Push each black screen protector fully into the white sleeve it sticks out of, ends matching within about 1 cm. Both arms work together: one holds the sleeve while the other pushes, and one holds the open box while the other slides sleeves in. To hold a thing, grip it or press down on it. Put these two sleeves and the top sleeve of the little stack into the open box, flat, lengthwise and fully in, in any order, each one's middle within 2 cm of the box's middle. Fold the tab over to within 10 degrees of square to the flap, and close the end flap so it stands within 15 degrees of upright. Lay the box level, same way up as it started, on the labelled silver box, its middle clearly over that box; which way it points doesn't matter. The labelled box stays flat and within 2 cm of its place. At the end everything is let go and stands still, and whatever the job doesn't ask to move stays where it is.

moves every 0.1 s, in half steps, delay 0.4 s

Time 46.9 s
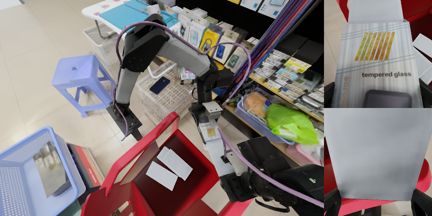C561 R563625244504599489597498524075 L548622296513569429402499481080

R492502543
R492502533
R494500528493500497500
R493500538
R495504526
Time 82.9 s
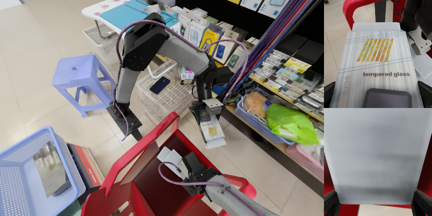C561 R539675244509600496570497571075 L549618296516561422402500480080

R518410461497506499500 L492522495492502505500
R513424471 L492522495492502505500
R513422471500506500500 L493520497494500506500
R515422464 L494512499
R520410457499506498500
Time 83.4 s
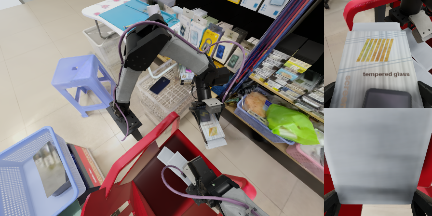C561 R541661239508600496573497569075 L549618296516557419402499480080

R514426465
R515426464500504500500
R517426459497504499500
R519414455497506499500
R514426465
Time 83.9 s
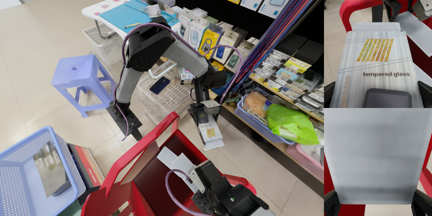C561 R543646235508600496575496566075 L548621295514555418402496481080

R513422468500504500500
R513416471501506502500
R513402468503506501500
R510416475504506502500
R527424490504516502500
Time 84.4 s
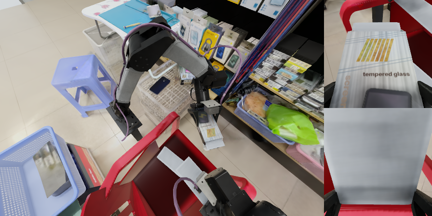C561 R547634229508600495577497563075 L548621295514555418402496481080

R546434502500528500500
R544444506501528502500
R551454525506536501500
R553466533506540501500
R556482548506544501500
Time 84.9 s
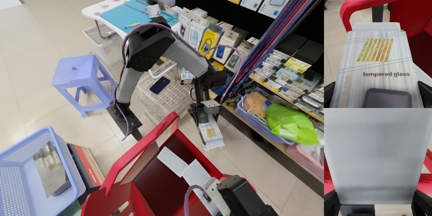C561 R550621225508600494581497559075 L548621295514555418402496481080

R553492552506544501500
R533502538504530500500
R515512531504518500500
R502516529507512500500
R500512526507508500500
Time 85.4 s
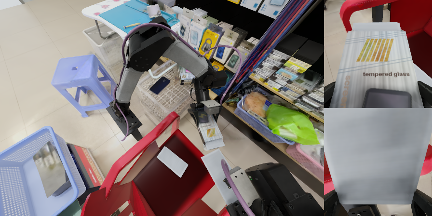C561 R561616231506600492593497536075 L548621295514555418402496480080

R498514523507506500500
R497516518507504500500
R498518515507504500500
R499516510
R501514509
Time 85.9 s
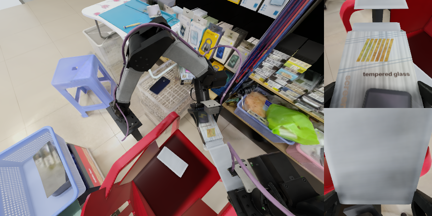C561 R564620235506599490597497524075 L548621295514555418402496480080

R499514510
R499518510
R499520510
R501514509503502501500
R503508508
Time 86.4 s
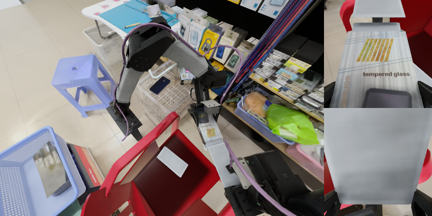C561 R564623236505600492597497522075 L548621295514555418402496480080

R500502504
hold
hold
hold
hold
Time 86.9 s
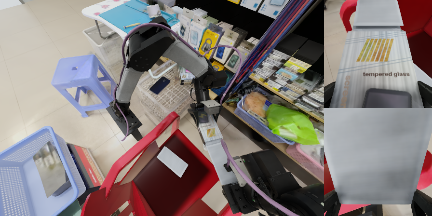C561 R564625237505600492597497522075 L548621295514555418402496480080

hold
hold
hold
hold
R502498503
R504498507
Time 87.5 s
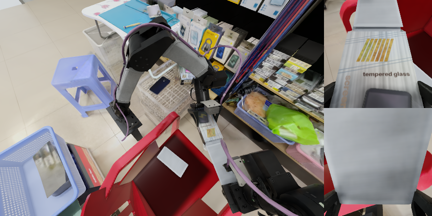C561 R564626237505600492598497522075 L548621295514555418402496480080

R504498507
R503498508
R501498506
R501498506
R501498506
R501498506
R501498506
R499498506
R499498506
R499498506
R499498506
R499500503
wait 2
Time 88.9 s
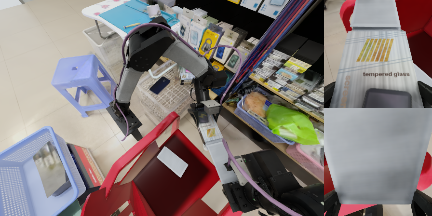C561 R564626238505600493598497521075 L548621295514555418402496480080

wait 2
R499504506
R497506511
R496504519
R494502525
R490500544
R487500555
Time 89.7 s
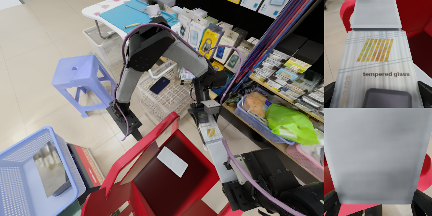C561 R564626239505600493598497522075 L548621295514555418402496480080

R484500569
R483500572
R483498572
R482498570
R489500540
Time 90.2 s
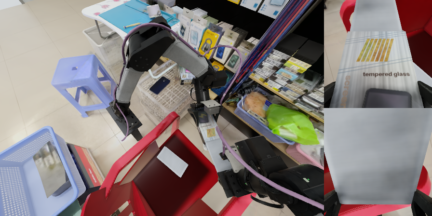C561 R562626248505600494598497522075 L548621295514555418402496480080

R492500533
R493500526493500497500
R491500534
R493502523
R497502514
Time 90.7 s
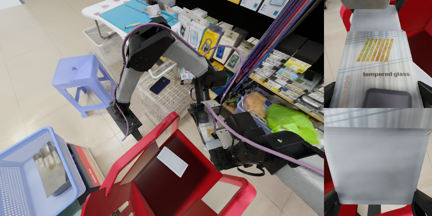C561 R558626264504600495598497522075 L548621296514555418402496480080

R497502511493502497500
R496504512
R497504511
R498504508
R498504508
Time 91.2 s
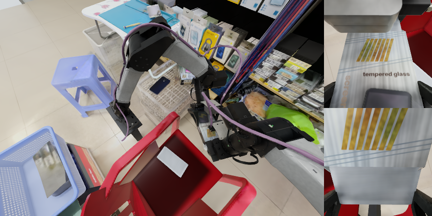C561 R557626271504600495598497522075 L548621296514555418402496480080

R496504509
R498506508
R499506503
R500506500
R500506496
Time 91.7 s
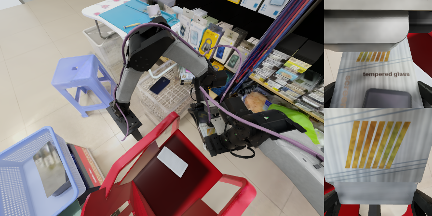C561 R556626275505600494598497522075 L548621296515555418402496480080

R500506496
R501506494
R501506494
R502506496
R501506494
